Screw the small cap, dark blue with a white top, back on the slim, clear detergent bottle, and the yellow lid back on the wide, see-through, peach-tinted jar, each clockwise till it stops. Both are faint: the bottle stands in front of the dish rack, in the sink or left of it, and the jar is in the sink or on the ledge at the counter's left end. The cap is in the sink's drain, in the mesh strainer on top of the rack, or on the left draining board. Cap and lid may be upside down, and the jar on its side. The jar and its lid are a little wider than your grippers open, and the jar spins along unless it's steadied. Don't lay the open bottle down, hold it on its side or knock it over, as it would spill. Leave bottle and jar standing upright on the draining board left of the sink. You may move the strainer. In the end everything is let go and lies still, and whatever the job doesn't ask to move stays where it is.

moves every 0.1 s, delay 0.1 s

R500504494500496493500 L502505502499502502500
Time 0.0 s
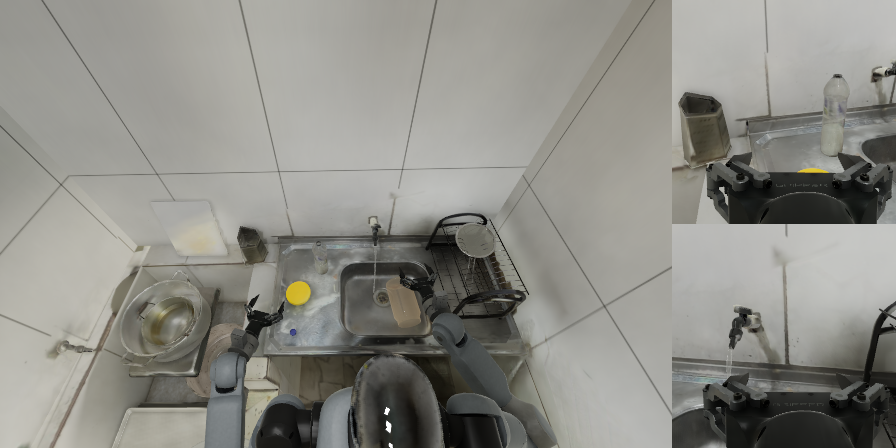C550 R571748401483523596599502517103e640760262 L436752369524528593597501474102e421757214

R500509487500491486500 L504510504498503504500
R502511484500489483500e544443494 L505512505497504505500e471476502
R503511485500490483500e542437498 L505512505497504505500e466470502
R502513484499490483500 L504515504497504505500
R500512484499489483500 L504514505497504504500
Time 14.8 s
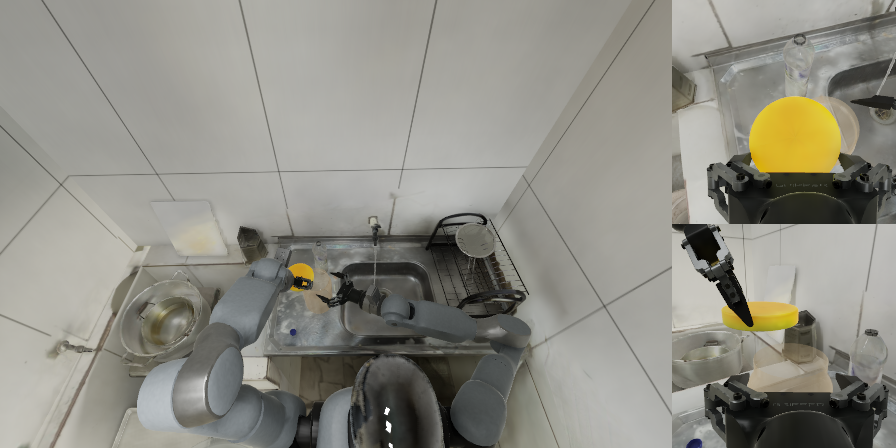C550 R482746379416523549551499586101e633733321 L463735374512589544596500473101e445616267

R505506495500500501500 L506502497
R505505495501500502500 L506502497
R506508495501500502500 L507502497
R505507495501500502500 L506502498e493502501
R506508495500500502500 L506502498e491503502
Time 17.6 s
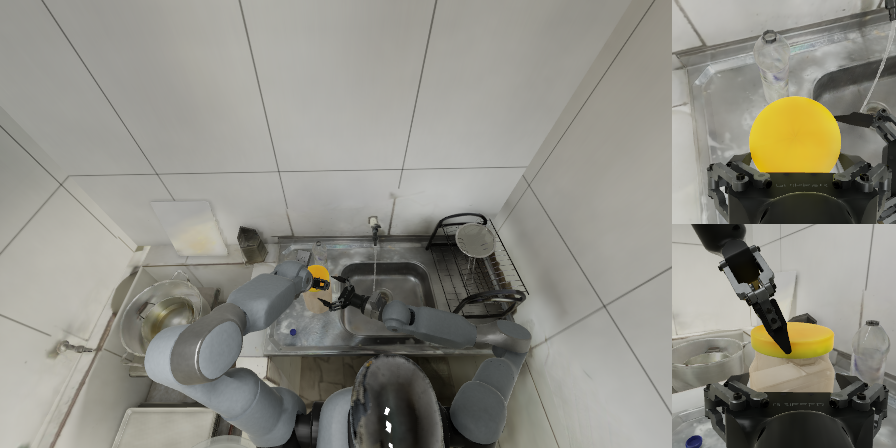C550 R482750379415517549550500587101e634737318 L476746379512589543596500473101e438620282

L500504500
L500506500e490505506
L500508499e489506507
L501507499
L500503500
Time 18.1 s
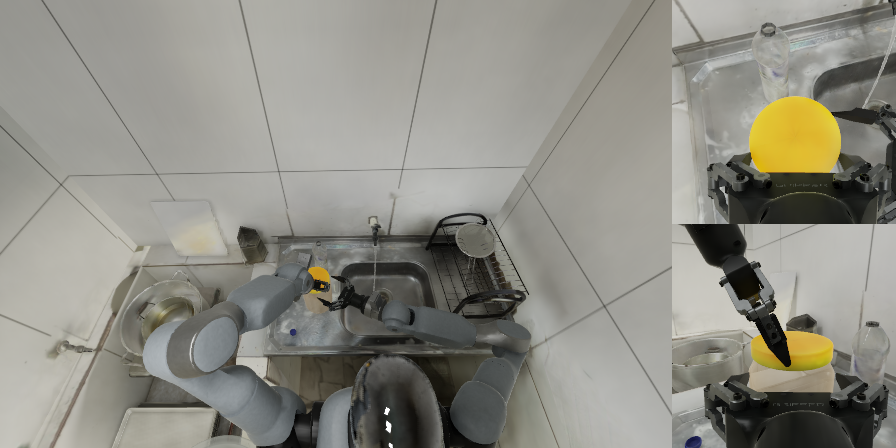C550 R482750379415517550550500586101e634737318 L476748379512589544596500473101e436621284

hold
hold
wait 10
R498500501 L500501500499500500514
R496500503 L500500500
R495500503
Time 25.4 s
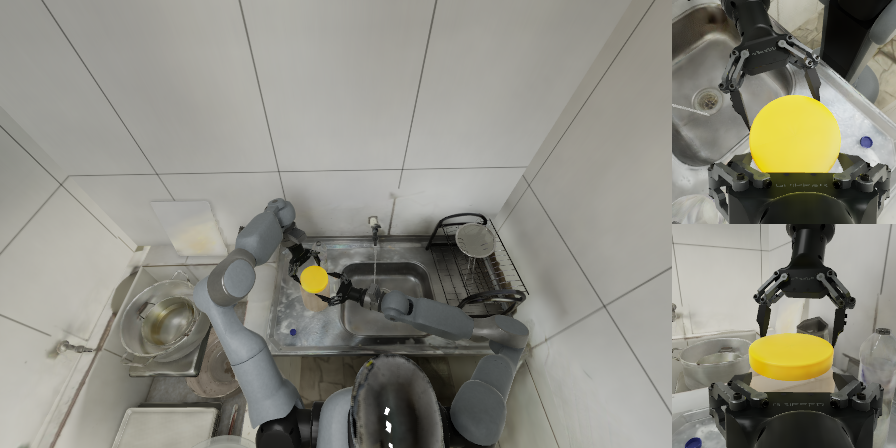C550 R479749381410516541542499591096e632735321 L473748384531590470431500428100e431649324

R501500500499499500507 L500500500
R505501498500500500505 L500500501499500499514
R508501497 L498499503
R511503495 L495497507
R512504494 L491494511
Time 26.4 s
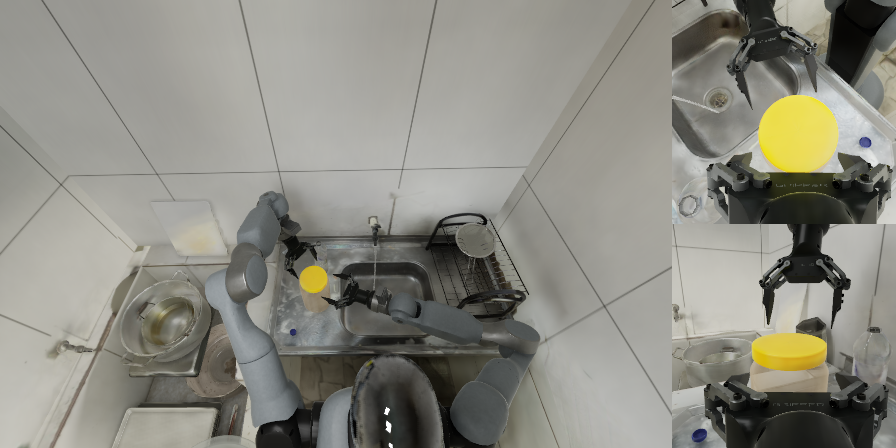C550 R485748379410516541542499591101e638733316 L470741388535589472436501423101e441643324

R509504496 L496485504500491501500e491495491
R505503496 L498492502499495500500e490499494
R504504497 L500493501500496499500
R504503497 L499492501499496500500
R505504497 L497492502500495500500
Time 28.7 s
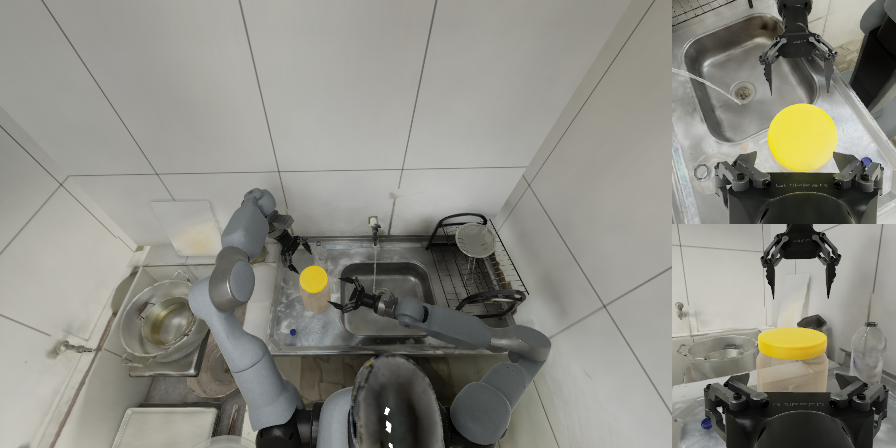C550 R492749372410517541541499591101e643730312 L468730387549586484459506409072e431640314

R504509475498497488460 L502491482501492483470
R498506478498495487460 L501491484501494483482e452516473
R496509482497495486469 L500492486501494482492e450523474
R493507485498495486481 L504489489501495481500
R492507486498495485491 L503489489501496482500
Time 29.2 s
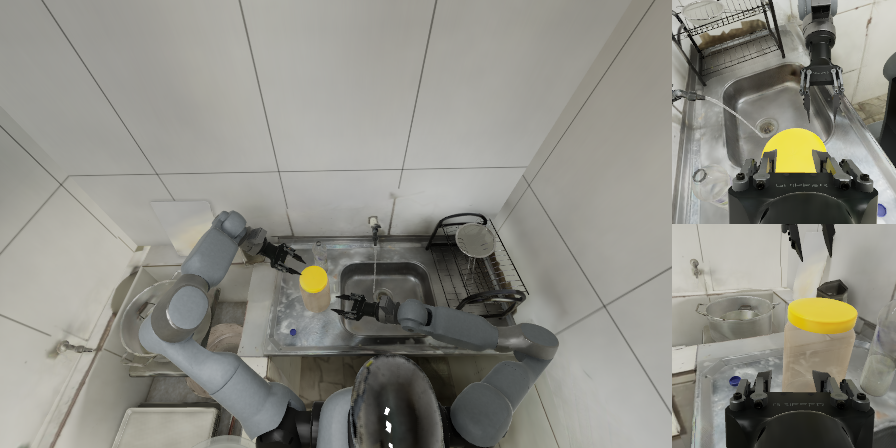C550 R492756362414540533534496594046e643725313 L468725381573568493474518405043e411645301

R491508487498495485500 L501490491502495482500e462531477
R490508487498495485500 L500491491502495481500e460537476
R489511487498495485500e475466534 L502490491502496481500
R487511487498495486500e471442537 L502489492502497481500
R487515489499495486500 L501490492502496481500
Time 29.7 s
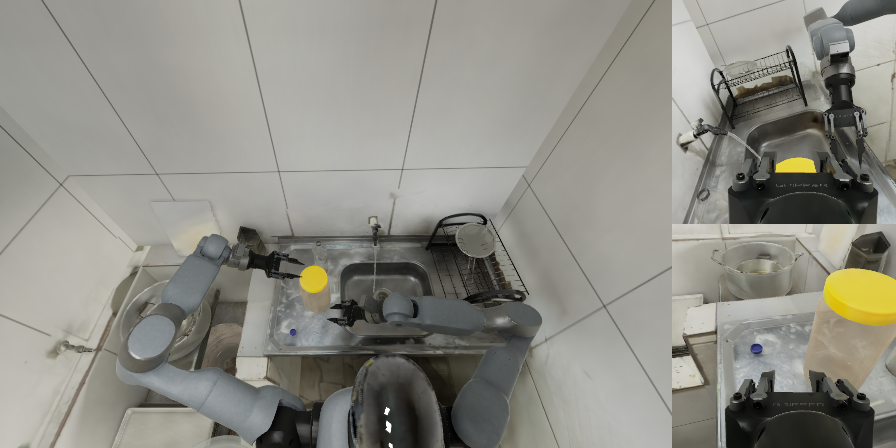C550 R487762354427564522524494597041e632715328 L468720377592540502490527404043e394660290

R485516490499495487500 L500492491501496482500e473545478
R482517489498496490500e460462525 L501491491501497482500e475549478
R479517492499497493500e461472521 L501489493502496481500
R477517494498499497500 L500490492502496481500
R476516495498499501500 L500491491502496482500
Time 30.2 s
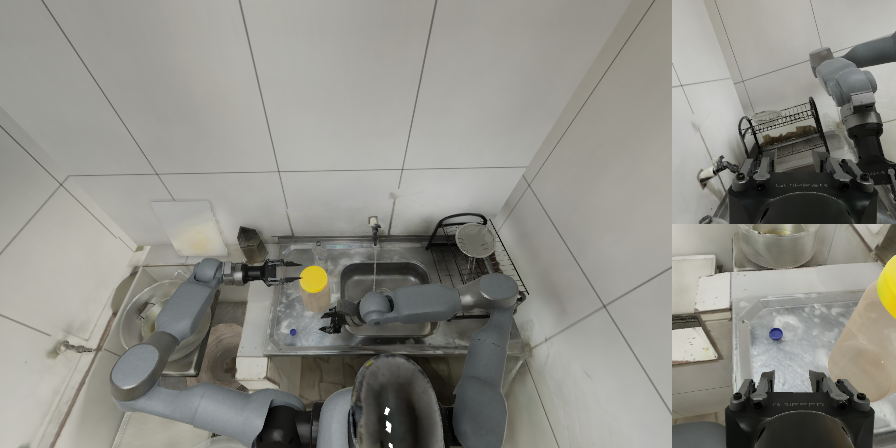C550 R476772348438577515516494599041e613696342 L468714372599503510509530405043e383681280

R477515495498500504500e478498509 L500493493501497483500e492532486
R480513496499501504500e480492507 L501494493501498486500e494527490
R485510499500501502500 L500495494501498489500
R492506499 L500495497501498494500
R493505499499500502500e490489502 L500498498501499495500
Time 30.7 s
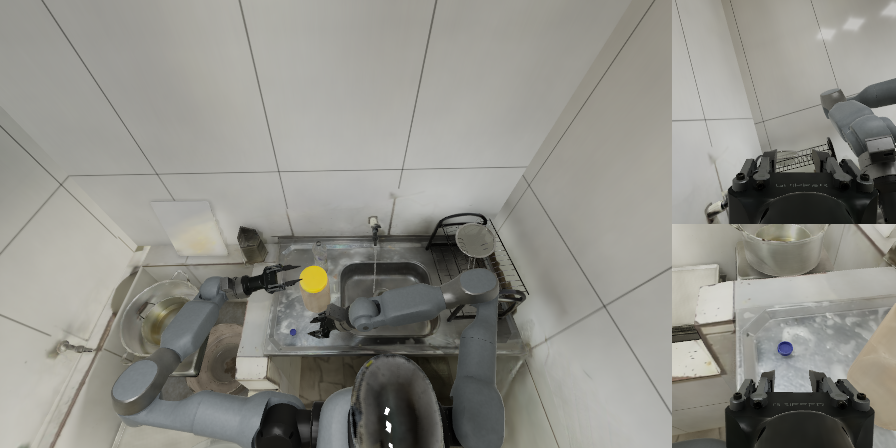C550 R468777347434574514517497599041e604696346 L468711370597482515520528406043e380692275

R491504499e489486502 L499496498501499494500
R493505500500500501500 L500500496500499495500e499509496
R493504500500501502500 L500499496501499495500e499510495
R494504500500501502500 L500499497501499495500
R493504498e493498502 L500497498500499495500
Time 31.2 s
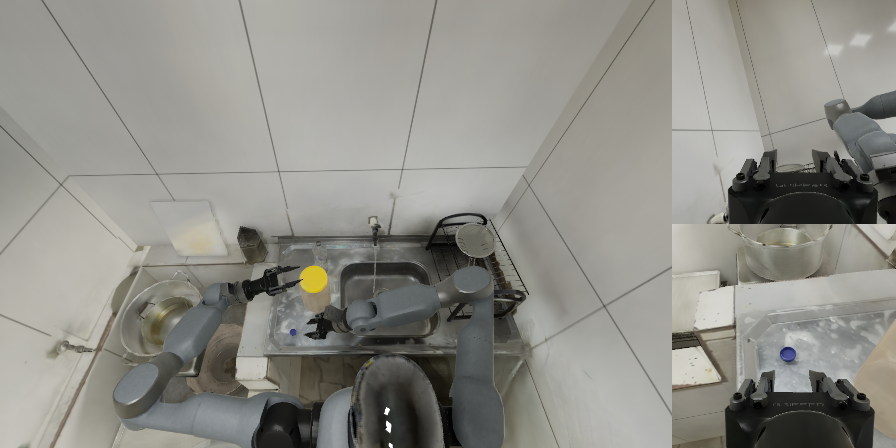C550 R464779346431571513517499598041e600694347 L468709369594471517525526407043e380695274

R493504499500500502500e493498502 L499498498500499496500
R495502500 L499499498
hold
hold
hold
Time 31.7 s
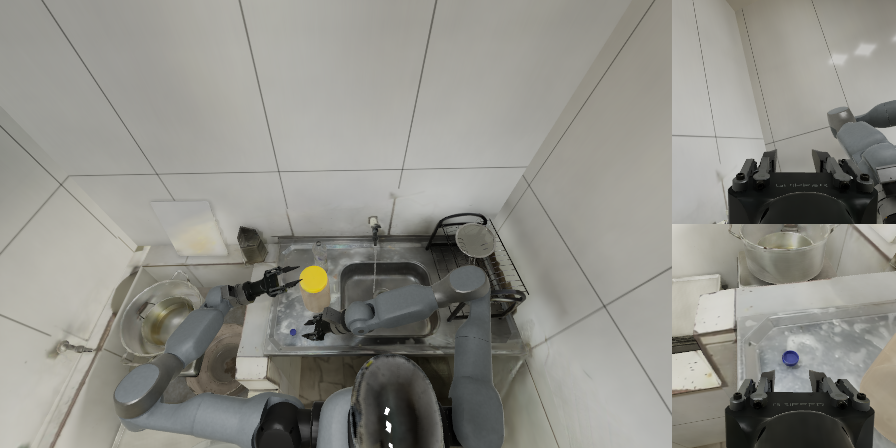C550 R462780346430570513517499598041e597695348 L468708368593468518527525407043e379696274

hold
R491508501
R483516503
R480520504
R480519505
R482517504e485523503
R485516504e488524501
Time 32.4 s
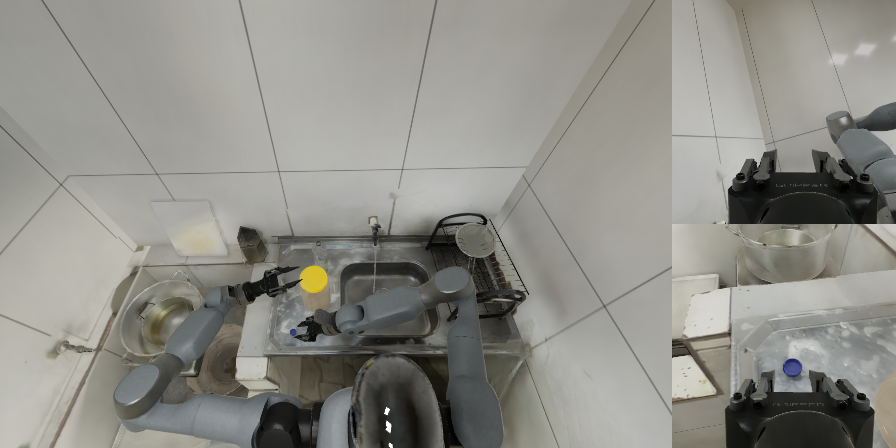C550 R453788347430570513517499599041e590700349 L468708368593468518527525407043e379696274

R490510502
R494505501
R497501501500500500476
R499500501500500500476
R500499501500500500485
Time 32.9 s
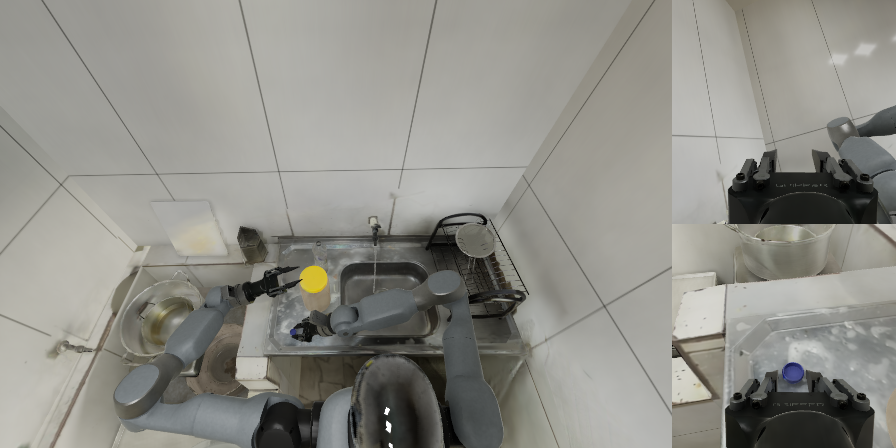C550 R450792348430570513517499598026e587706350 L468708368593468518527525407043e379696274

R500499500500500500492
R500499501500500500492
R500499501500500500492
R504491501
R509484501
R511479501e516492498
R511480499e516491498
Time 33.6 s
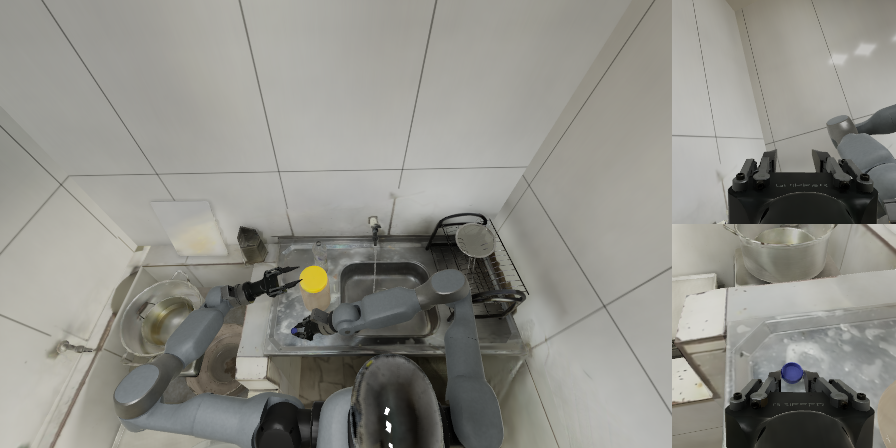C550 R452787348430571513517499598026e589704350 L468708368593468518527525407043e379696274

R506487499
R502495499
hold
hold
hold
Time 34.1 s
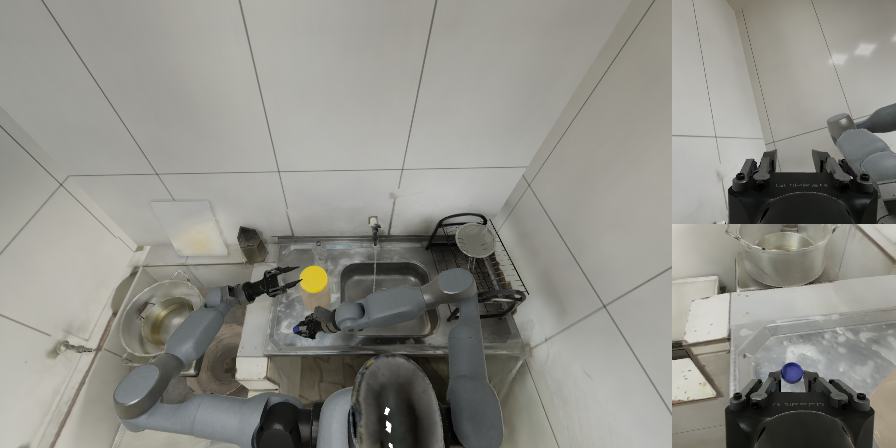C550 R454784348430570513517499598026e593702349 L468708368593468518527525407043e379696274

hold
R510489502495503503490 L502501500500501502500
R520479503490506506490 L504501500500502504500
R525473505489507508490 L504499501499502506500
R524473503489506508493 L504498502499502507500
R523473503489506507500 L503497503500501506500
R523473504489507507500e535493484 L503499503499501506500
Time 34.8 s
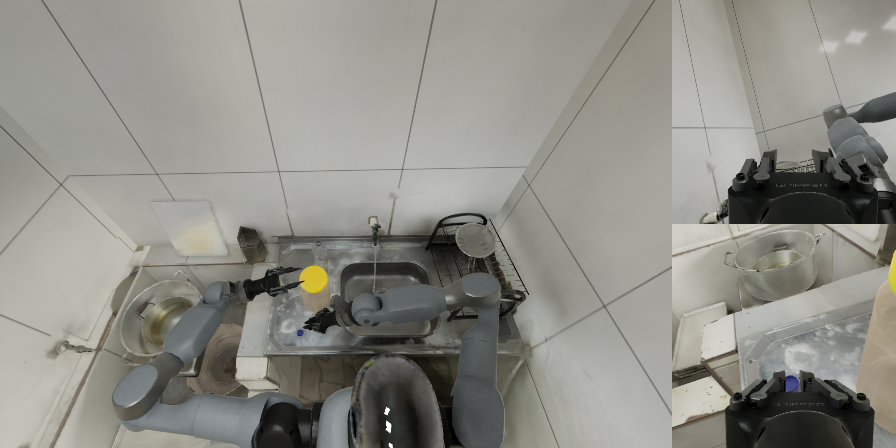C550 R466772349423563508527521594017e609702344 L470710368596478514520527406043e379695273

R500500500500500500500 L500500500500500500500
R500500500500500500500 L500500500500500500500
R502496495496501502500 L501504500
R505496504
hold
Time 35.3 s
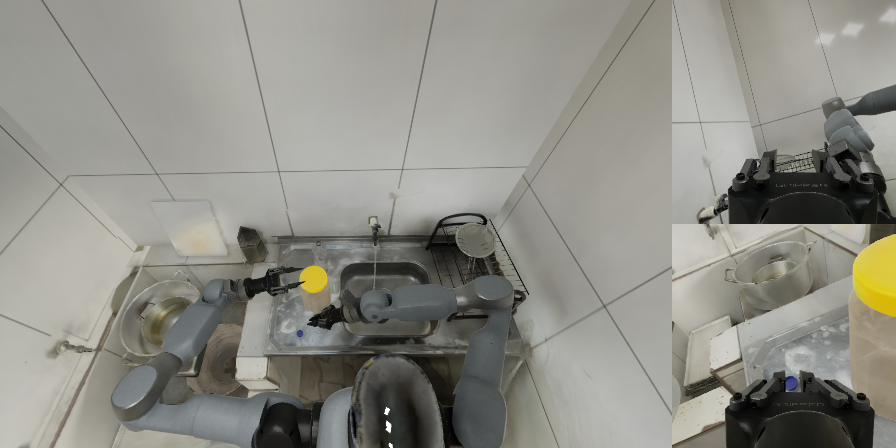C550 R468769350421561507529526592017e615700341 L471710367597480514519527405043e379695273

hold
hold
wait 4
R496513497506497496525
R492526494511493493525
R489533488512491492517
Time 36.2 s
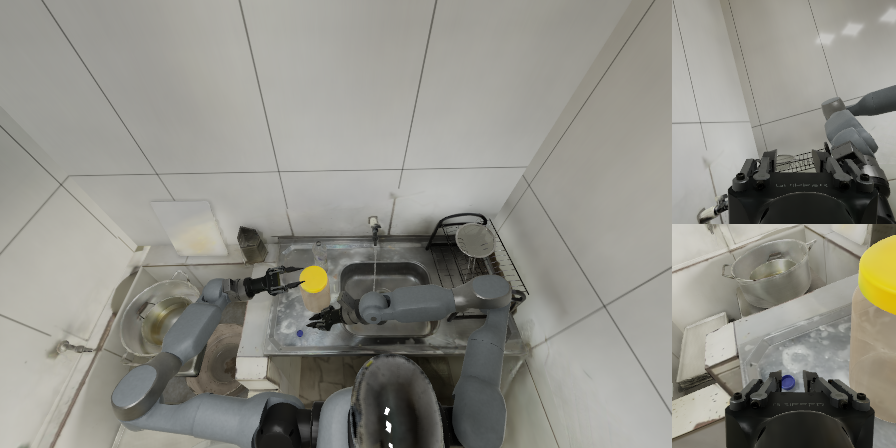C550 R467772349423563509527520594031e612701343 L471710368597480514519527405043e379695273

R490534492512493492500
R488532492509494493500
R486530494507495494500
R485525499504498496500
R485521501
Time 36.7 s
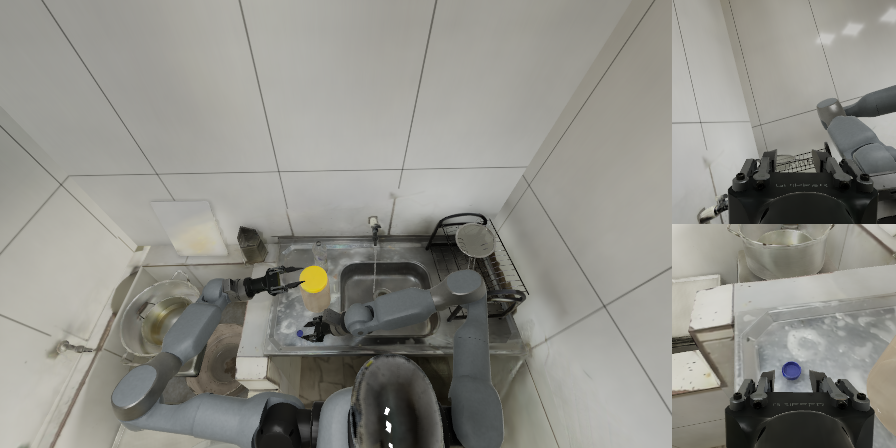C550 R460787346429570513518500598041e598702348 L471710368597480514519526405043e379695273

R490513502
R495508502
R498504501500500500474
R499502500500500500474
R500501499500499500482
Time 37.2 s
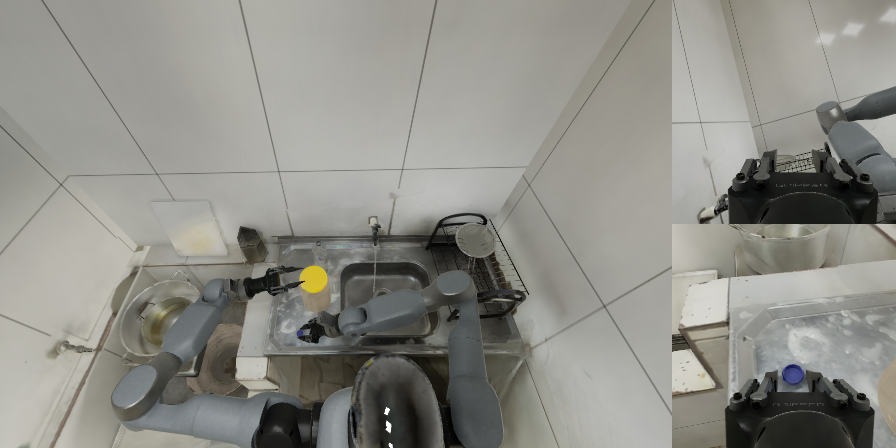C550 R456792346430570513518499598030e593705349 L471710368597480514519526405043e379695273

R500501499500499500490
R500501500500500500490
R500501501500500500490
R504492500
R507483500
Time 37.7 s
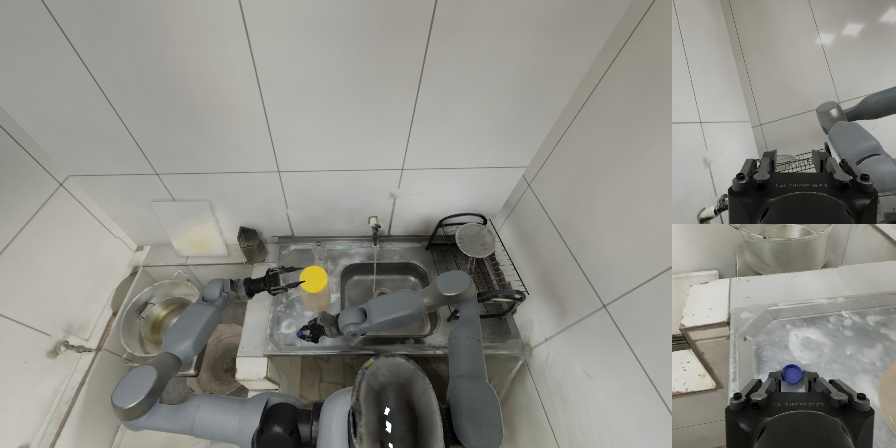C550 R456791346430570513517500599026e593705349 L471710368597480514519526405043e379695273

R508477500
R508476500
R505485499
R501494500
hold
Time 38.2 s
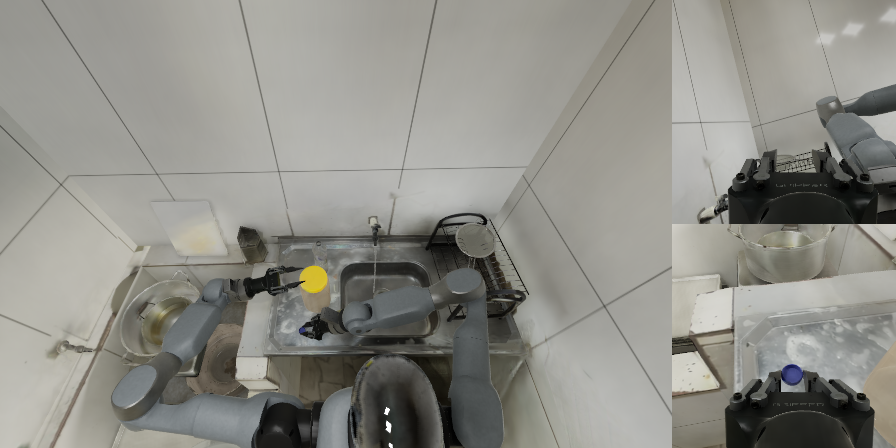C550 R460783346430570513517499599026e598700348 L471710368597480514519526405043e379695274

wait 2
R507487503494504503490 L502499500499500500500
R514475506489507507490 L503499500497501500500
R516470510488508509490 L505499499497502501500
R516471509488508509490 L505500498497502501500
R516471509488509509490 L505499498497501501500
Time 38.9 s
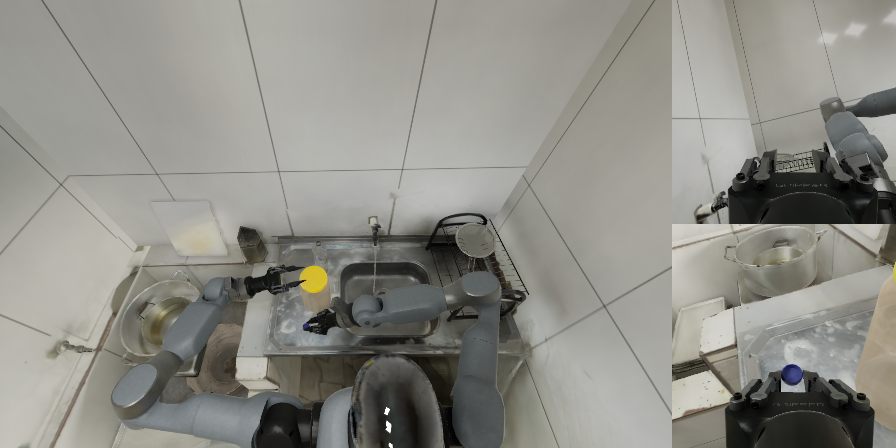C550 R466773349424564509526519595026e611700343 L472709368597482514518522404043e380694274

R516471508487509508490 L505499498497501501500
R516470507487508508490e529498484 L505498499497501500500
R516470509488508509490 L505499499497501500500
R516470510488508509490 L506499499
R516471509488508509490 L506498499498501500500
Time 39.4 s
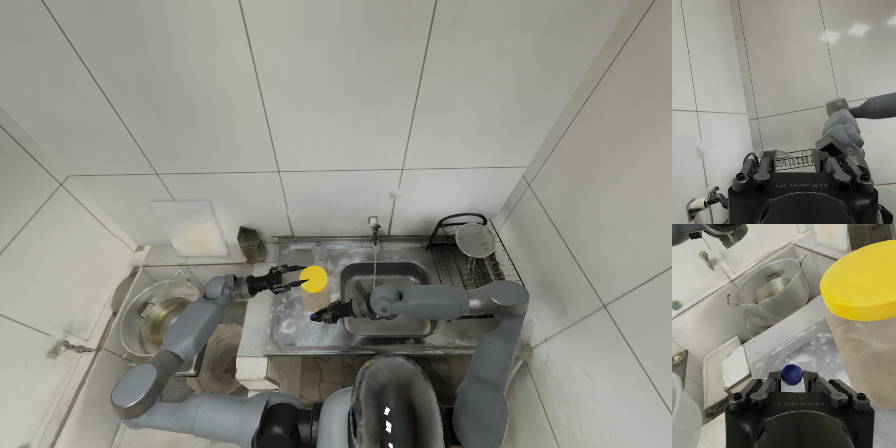C550 R474758353416553506535546582026e626701335 L474709368598483514516517403043e380694274

R515471509488509509490 L507498499497501499500
R515471509488509510490 L507499499
R514471509488508511490 L506501499500500498500e500505500
R514472510488508511490 L505501499501499497500e499506499
R513472510489507512490 L504500498502499497500
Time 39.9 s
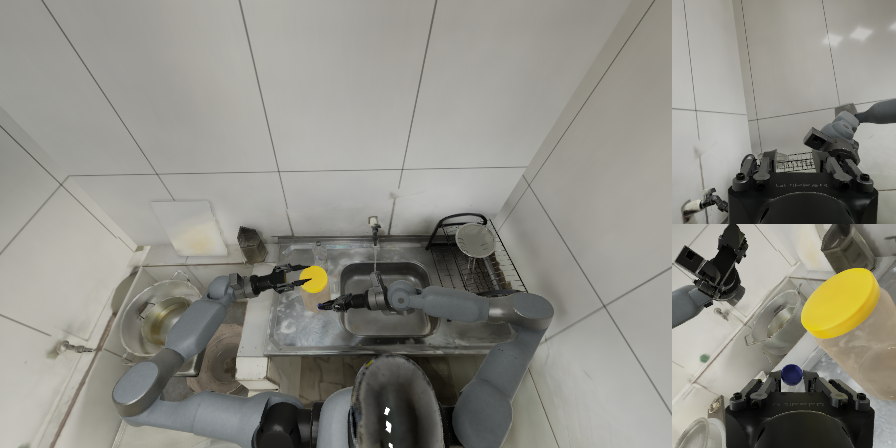C550 R481744357409540509536567565026e636703326 L476708369597481514517515403043e380694275

R512473509489507513490 L504499498502499498500
R511475509489508513490 L503501499501499498500
R510475509490507513490 L502501498502499498500
R508475508491506513490e510517486 L502502498502499498500
R508476510491507514490e508518487 L502501498502499498500
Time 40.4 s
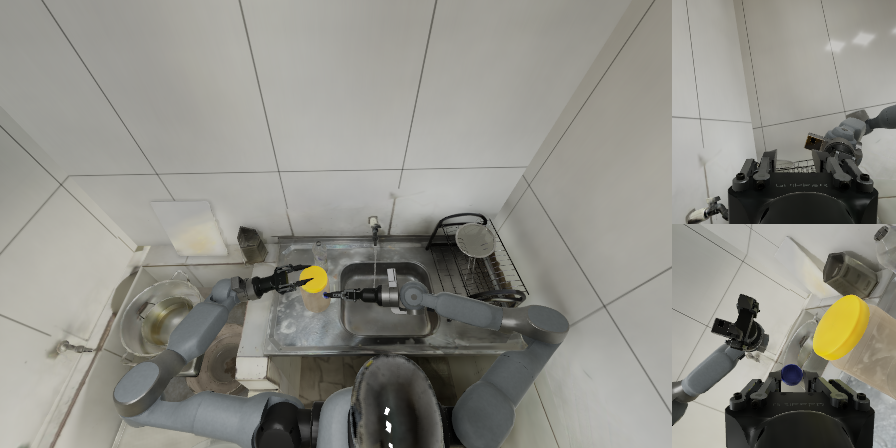C550 R487730362403520515524586545026e644707318 L477708369596477516520518404043e380695275

R506476509491507515490 L502501499502499498500
R506478508492506514490 L502501499502499498500
R504479507493506515490 L502502498502499498500
R504480509493506516490 L502501498502499497500
R503481507492505516490 L502501499502499497500
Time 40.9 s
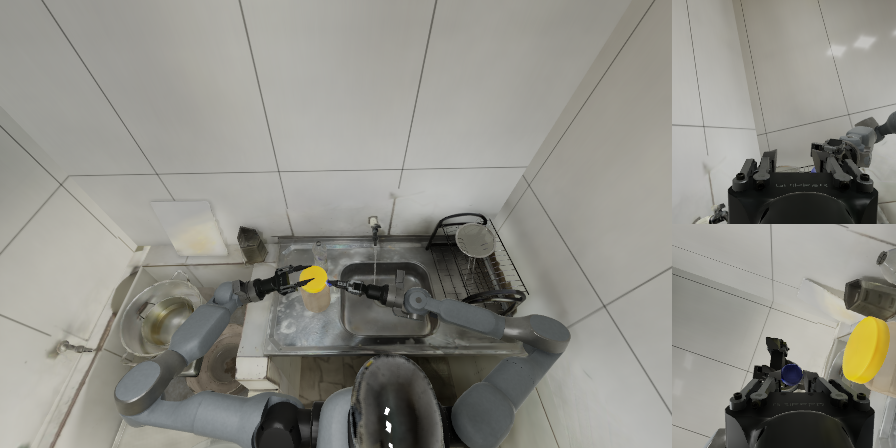C550 R490717367404493526501596529026e646716314 L478708369594472517524522405043e380695276

R502481508493506515490e496526497 L503502499502499498500
R501482506494505514490e494527498 L502501498502499499500e499506499
R501484505494504513490 L502501498502500499500e499507498
R501487504496504510490
R500493501498502505490 L500500499501500499500
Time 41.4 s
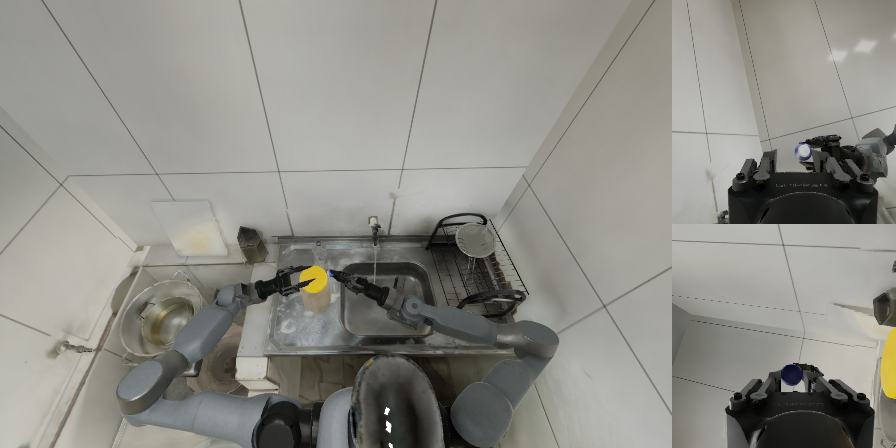C550 R492709371410475536481596520026e644725313 L479708369594469517525524406043e380696276

R500494500498501504490e496515497
R501492503498502505490e495519497 L501501499501499499500
R500493502498502506490
R500493502498502506490 L501501499
R500493502497501505490 L500500500501499499500
